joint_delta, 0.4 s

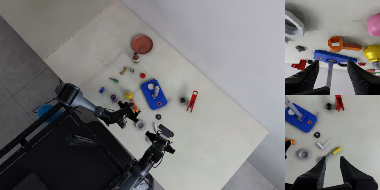R joints 7 59 -49 3 58 -6, 237 -265 221, 45 9 -89, 20 -98 0, 29. L joints -71 112 -59 64 40 57, 252 -29 70, 67 -9 -73, 1 99 -11, 60. Camera 105 -255 1337, 18 20 -96, 73 -68 0

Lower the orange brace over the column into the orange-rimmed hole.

R500500500500500500499 L443512516509547382501
